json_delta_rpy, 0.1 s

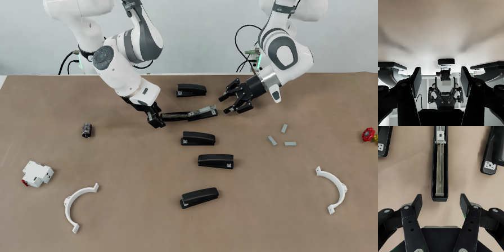R 398 -106 41, -10 40 -91, 97 24 0, 66. L 332 131 29, 19 -82 -53, 98 21 2, 58. Camera 1038 -34 891, -58 3 -81, 3 100 2

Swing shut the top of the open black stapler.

{"right": {"grip": 0.76}, "left": {"position": {"x": -0.3, "y": 0.3, "z": 0.3}, "rotation": {"roll": 0.1, "pitch": 0.1, "yaw": 0.1}, "grip": 0.66}}
